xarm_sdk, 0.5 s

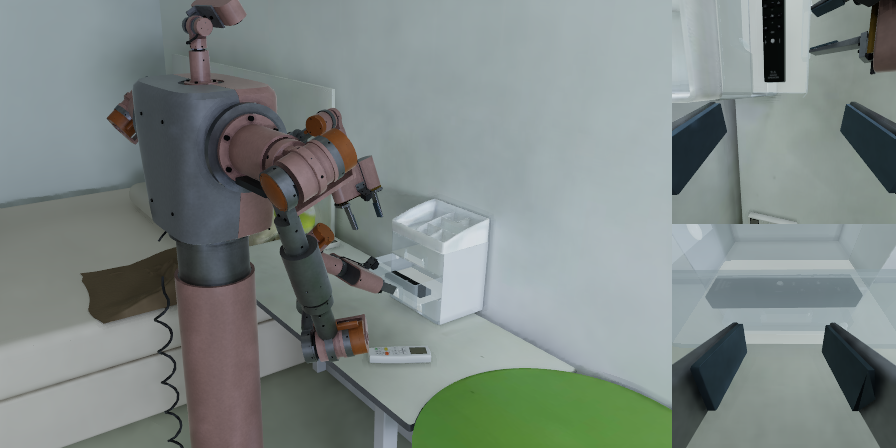R 460 -45 101, 86 -3 -51, -4 -100 -1, 52. L 489 70 248, 21 -26 -94, -97 3 -23, 78. Camera -546 -1219 837, 55 76 -34, 81 -59 0
right.set_servo_cartesian([460.2, -45.0, 101.4, -179.3, -59.4, -2.8])
right.set_gripper_position(568)
left.set_servo_cartesian([489.5, 70.5, 247.9, -166.5, -14.5, -95.3])
left.set_gripper_position(850)

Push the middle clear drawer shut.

right.set_servo_cartesian([521.8, -48.0, 101.5, -179.7, -59.6, -2.6])
right.set_gripper_position(569)
left.set_servo_cartesian([487.9, 67.2, 246.7, -166.4, -14.6, -95.5])
